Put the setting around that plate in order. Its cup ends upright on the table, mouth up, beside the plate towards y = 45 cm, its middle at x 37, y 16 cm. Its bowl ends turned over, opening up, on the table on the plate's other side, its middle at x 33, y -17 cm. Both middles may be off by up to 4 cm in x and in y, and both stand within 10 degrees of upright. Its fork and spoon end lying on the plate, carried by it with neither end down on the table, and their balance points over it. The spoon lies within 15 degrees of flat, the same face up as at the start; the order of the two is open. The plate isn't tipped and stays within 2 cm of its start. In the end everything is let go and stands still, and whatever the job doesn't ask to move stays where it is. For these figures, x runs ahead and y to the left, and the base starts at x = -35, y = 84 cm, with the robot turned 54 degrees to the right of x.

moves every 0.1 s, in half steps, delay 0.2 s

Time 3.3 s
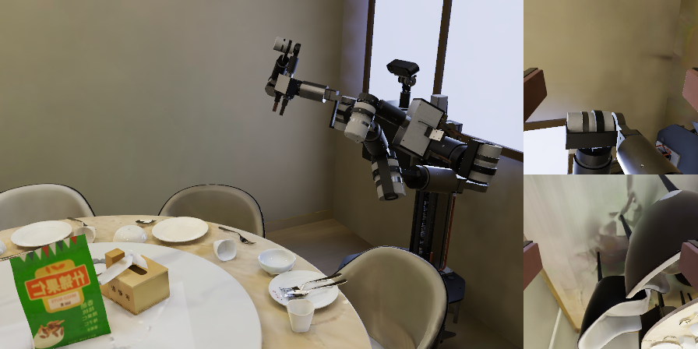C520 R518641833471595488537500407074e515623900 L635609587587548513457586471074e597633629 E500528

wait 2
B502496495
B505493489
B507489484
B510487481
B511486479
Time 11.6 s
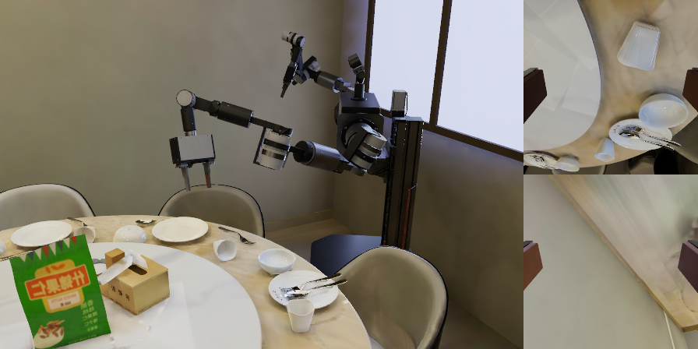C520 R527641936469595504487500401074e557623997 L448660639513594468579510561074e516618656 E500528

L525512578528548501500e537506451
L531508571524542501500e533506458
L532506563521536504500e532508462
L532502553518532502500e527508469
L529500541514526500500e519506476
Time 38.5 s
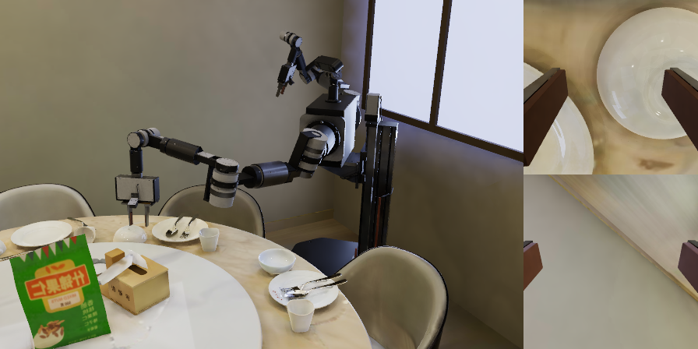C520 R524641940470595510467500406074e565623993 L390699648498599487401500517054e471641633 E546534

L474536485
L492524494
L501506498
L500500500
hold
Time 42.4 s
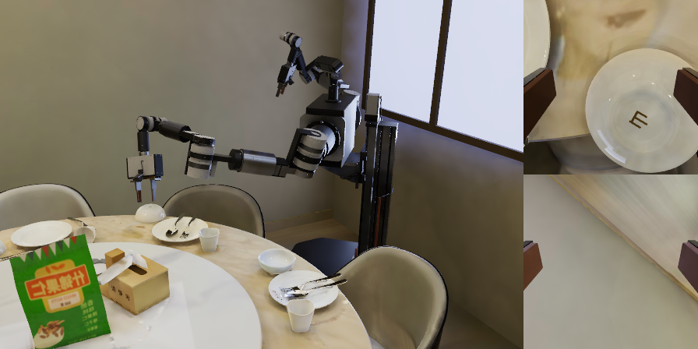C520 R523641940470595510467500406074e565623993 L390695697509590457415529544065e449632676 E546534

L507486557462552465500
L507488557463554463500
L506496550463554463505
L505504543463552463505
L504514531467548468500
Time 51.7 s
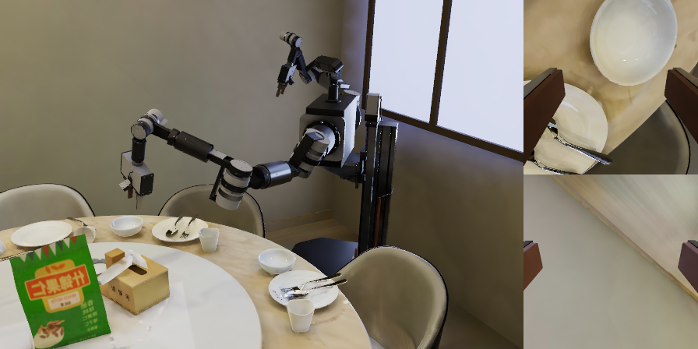C520 R524641940470595510467500406074e565623993 L389679654479593529438464570054e482640623 E546534

hold
hold
hold
hold
hold
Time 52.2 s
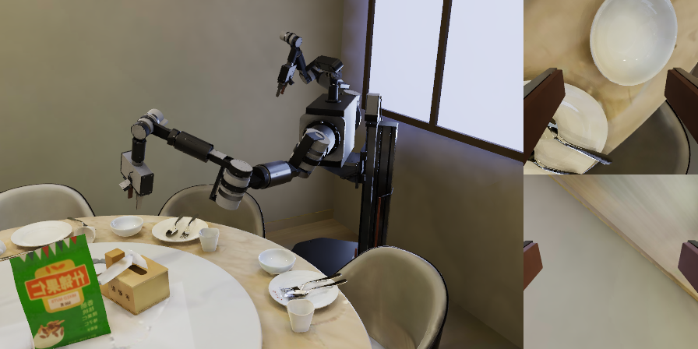C520 R524641940470595510467500406074e565623993 L389679654479593529438464570054e482640623 E546534

done
